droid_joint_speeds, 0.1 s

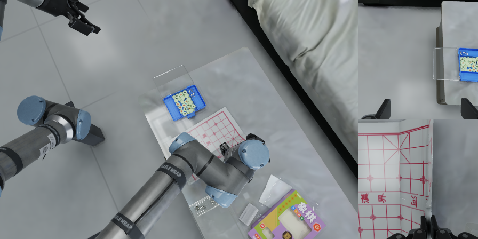R joints -68 -107 -99 -64 90 18, 585 -215 134, 0 0 -100, 5 -100 0, 9. L joints -43 -53 -110 -86 70 41, 370 371 423, 48 1 -88, 3 -100 1, 88. Camera 393 -162 984, 11 21 -97, 88 -47 0

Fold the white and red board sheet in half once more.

[0.06, 0.00, 0.03, -0.03, 0.00, 0.06, 1.00, 0.00, 0.00, 0.00, 0.00, 0.00, 0.00, 0.00]
